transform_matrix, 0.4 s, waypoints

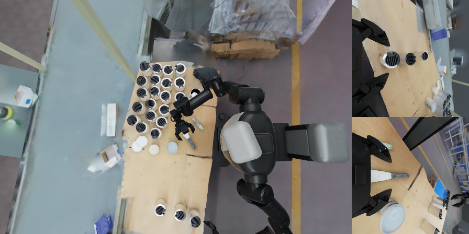R 277 -32 123, -37 58 -72, 86 52 -2, 92. L 217 598 160, 64 -31 -70, -44 -90 0, 92. Camera 370 -29 1425, 0 -12 -99, -100 2 0
right matrix: -0.361 0.856 -0.370 0.277 0.627 0.517 0.583 -0.032 0.690 -0.021 -0.723 0.123; gripper: 0.092
left matrix: 0.634 -0.440 0.636 0.217 -0.308 -0.898 -0.313 0.598 0.709 0.002 -0.705 0.160; gripper: 0.092

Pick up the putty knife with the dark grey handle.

right matrix: -0.367 0.852 -0.374 0.273 0.625 0.523 0.579 -0.026 0.689 -0.021 -0.724 0.115; gripper: 0.081
left matrix: 0.634 -0.440 0.637 0.218 -0.309 -0.898 -0.313 0.598 0.710 0.002 -0.705 0.160
